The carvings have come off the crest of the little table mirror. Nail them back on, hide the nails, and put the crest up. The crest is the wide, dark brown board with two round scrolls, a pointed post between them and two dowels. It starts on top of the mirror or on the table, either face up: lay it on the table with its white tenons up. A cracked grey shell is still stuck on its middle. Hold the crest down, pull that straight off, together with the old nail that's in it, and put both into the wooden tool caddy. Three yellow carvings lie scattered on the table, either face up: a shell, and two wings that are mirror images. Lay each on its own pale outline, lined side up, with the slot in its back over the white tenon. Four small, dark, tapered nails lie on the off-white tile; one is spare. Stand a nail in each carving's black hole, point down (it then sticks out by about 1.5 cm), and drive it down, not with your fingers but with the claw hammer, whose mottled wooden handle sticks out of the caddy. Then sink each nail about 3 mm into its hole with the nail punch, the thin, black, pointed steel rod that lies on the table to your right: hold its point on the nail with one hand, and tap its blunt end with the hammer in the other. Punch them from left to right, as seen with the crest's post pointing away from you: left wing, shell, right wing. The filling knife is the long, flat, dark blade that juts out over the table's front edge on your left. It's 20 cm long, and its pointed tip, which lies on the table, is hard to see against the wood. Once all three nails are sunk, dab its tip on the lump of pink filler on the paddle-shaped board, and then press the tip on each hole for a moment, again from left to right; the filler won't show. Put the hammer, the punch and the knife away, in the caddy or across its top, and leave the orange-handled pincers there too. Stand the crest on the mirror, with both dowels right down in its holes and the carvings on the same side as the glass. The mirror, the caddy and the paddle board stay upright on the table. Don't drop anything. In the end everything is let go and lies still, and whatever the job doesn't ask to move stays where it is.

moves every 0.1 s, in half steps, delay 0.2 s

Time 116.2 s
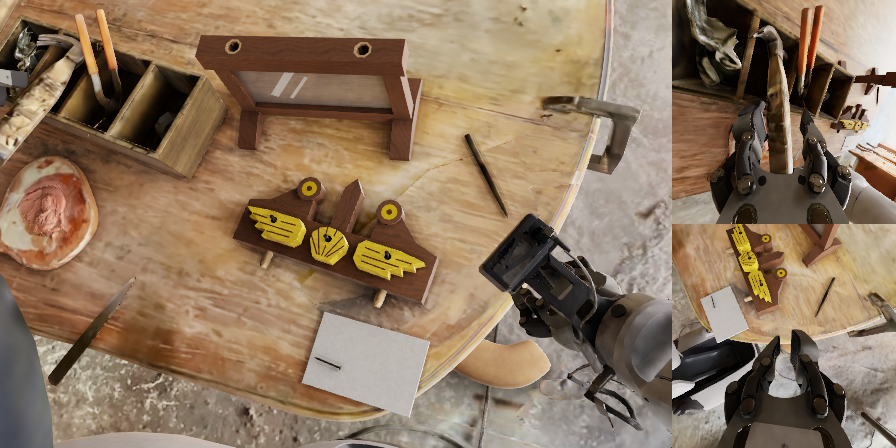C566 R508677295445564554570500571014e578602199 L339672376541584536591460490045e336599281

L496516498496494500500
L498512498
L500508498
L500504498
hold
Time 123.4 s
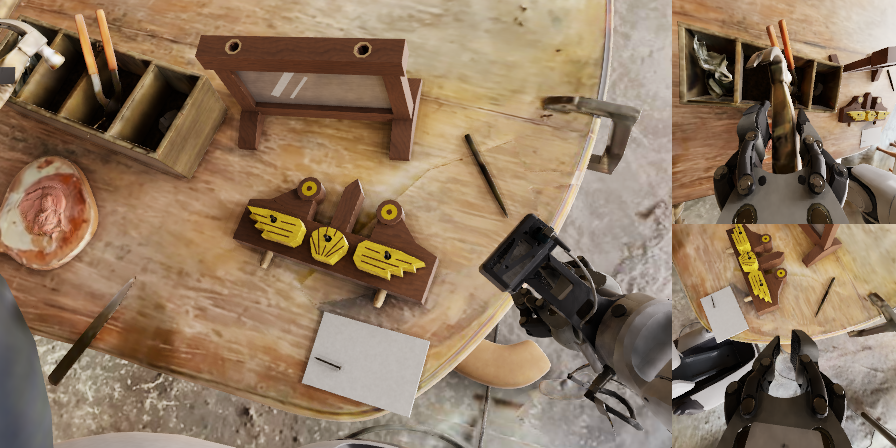C566 R508677295445564554570500571014e578602199 L346660371540579545590474466034e326592267

L546510459514526507490
L546512459512524507490
L544512459512522507490
L546510459512522507490
L546512459512522507490
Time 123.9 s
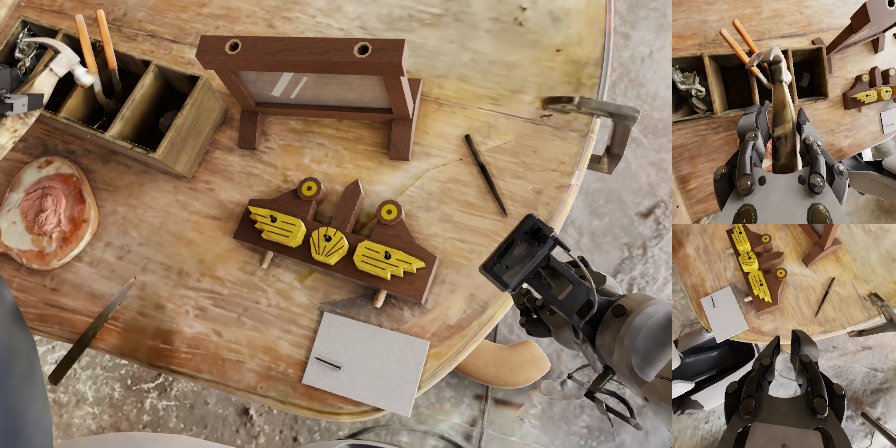C566 R508677295445564554570500571014e578602199 L359661362546576547580488442034e322590258

L546514461510522505490
L546514461510520505490
L544514461510518505490
L546516459510518505490
L544516461510518505490
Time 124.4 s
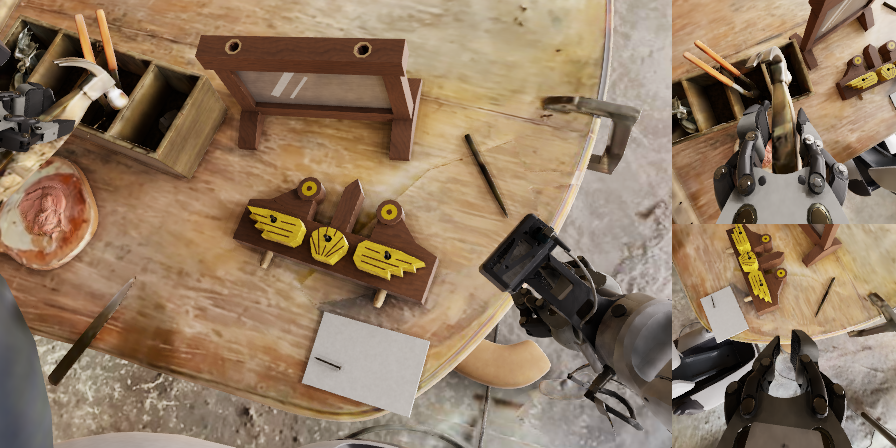C566 R508677295445564554570500571014e578602199 L369663354550573546569498428034e321588254

L546516461508518505490
L546516461508516505490
L546516461508514505490
L546516459508514504490
L546518461508514504490
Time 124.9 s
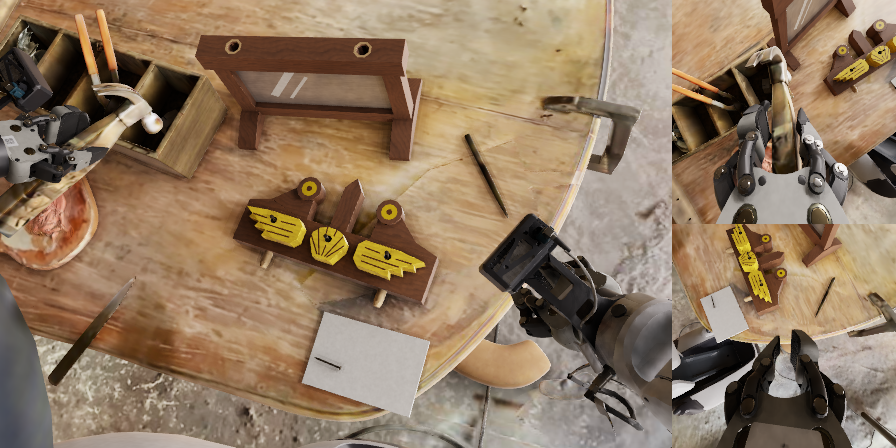C566 R508677295445564554570500571014e578602199 L382667344554571545556510418034e320587251

L544520461506512504490
L546518461506512504490
L548518461506512504490
L548520461504512502490
L550522459504512502490
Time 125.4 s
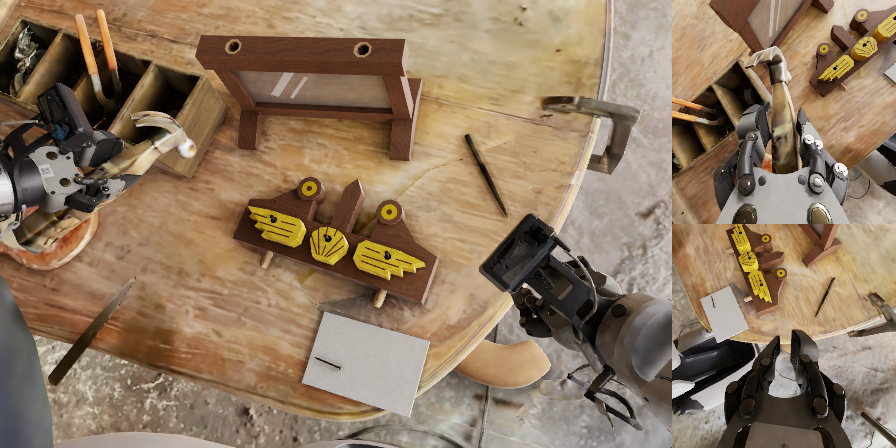C566 R508677295445564554570500571014e578602199 L393670336556570545547518414034e320587251

L548522461504510502490
L550522459504508502490
L548522461504508502490
L546522461502508502490
L536520468500506502490
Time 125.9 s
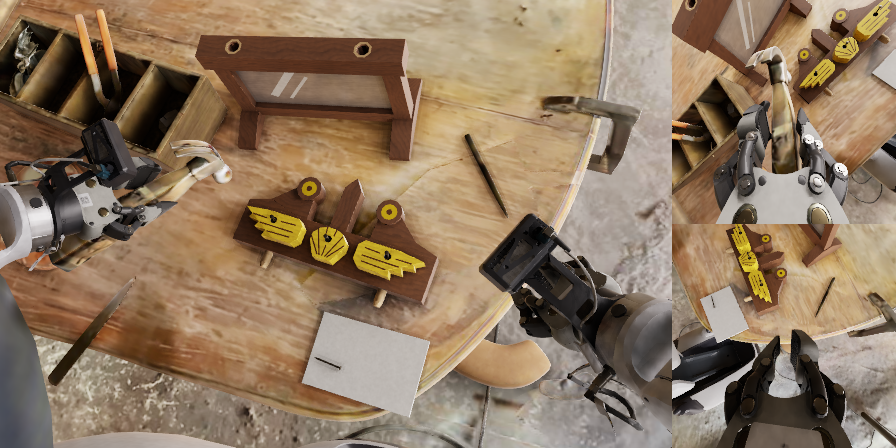C566 R508677295445564554570500571014e578602199 L404674328558569544541523411034e320588253

L530516472500506502490
L517510483
L515510485
L515510487502502500490
L517510483
